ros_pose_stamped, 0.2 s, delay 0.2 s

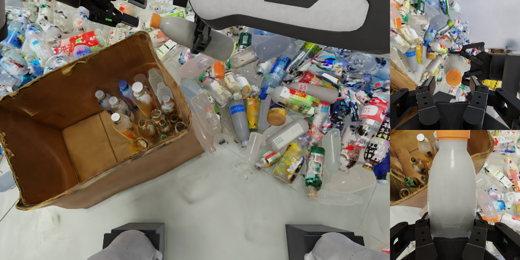R 552 112 467, 1 27 -96, 100 -2 0, 51. L 561 245 544, -3 -87 -50, -1 -50 87, 54. Camera 172 104 938, 29 2 -96, 1 -100 -1
right_pose: {position: {x: 0.5519, y: 0.1119, z: 0.4673}, orientation: {x: -0.709, y: -0.692, z: -0.097, w: 0.094}}
right_gripper: {position: 0.0513}
left_pose: {position: {x: 0.5610, y: 0.2447, z: 0.5441}, orientation: {x: 0.866, y: -0.013, z: -0.008, w: 0.500}}
left_gripper: {position: 0.0545}

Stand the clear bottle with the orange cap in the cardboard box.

right_pose: {position: {x: 0.5525, y: 0.1095, z: 0.4665}, orientation: {x: -0.709, y: -0.692, z: -0.097, w: 0.095}}
right_gripper: {position: 0.0120}
left_pose: {position: {x: 0.5609, y: 0.2441, z: 0.5441}, orientation: {x: 0.866, y: -0.013, z: -0.009, w: 0.500}}
left_gripper: {position: 0.0550}
